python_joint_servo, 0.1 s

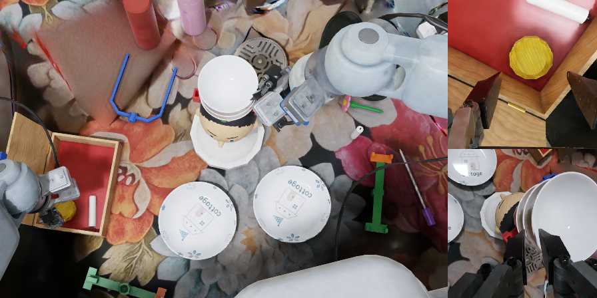R joints 16 33 -57 119 8 -25 -57, 406 -66 410, 18 40 -90, 81 46 37, 15. L joints 30 -30 40 -80 5 25 50, 363 395 80, 0 0 -100, -99 -15 0, 63. Camera 118 64 1436, 21 -5 -98, -24 -97 0
right.servo_j([0.281, 0.583, -1.002, 2.076, 0.144, -0.441, -1.001])
right.gripper.move(0.015)
left.servo_j([0.529, -0.520, 0.694, -1.397, 0.088, 0.443, 0.880])
left.gripper.move(0.063)

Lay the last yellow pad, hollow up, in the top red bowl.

right.servo_j([0.310, 0.553, -0.981, 2.098, 0.163, -0.434, -1.031])
left.gripper.move(0.064)
